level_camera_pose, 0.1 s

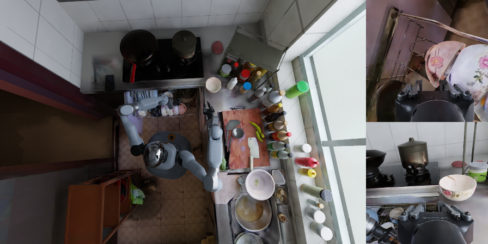R 174 1258 400, -18 39 91, 98 12 14, 27. L -38 1625 504, 54 83 13, -73 55 -41, 37. Camera 1366, -1 98 18, 100 1 0
R543814350482539591598512514027 L490906376554583513427555459037

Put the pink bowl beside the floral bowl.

R543814350483539591598512514028 L491908376554583513427554459036
